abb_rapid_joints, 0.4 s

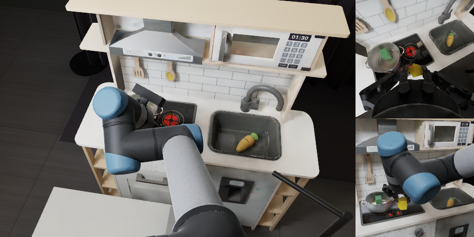R joints -162 -108 139 -145 -111 40, 353 162 92, 46 -23 -86, -44 -90 1, 36. Camera -202 2 856, 61 10 -78, 17 -99 0
MoveAbsJ [-161.7,-107.7,139.5,-144.7,-111.4,40.1], vmax, fine, tool0;
g_MoveTo 35.8;

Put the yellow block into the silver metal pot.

MoveAbsJ [-162.3,-98.7,126.5,-140.9,-97.2,16.1], vmax, fine, tool0;
g_MoveTo 0.3;
